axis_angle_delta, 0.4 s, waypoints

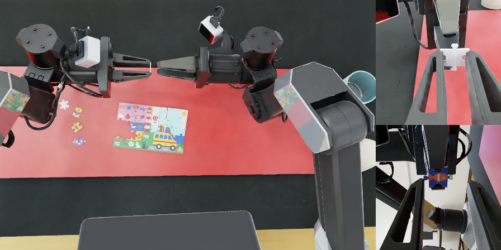R 400 -28 142, 3 100 0, -1 0 -100, 34. L 399 10 148, -3 -100 1, -100 3 -1, 18. Camera 150 -3 852, 19 -9 -98, -4 -100 8

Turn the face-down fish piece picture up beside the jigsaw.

right position: -0.3 1.2 0.3; rotation: -0.05 -0.88 -0.47 0.3; gripper: 3.5
left position: 0.0 0.0 0.0; rotation: 0.33 0.31 0.89 0.2; gripper: 1.6
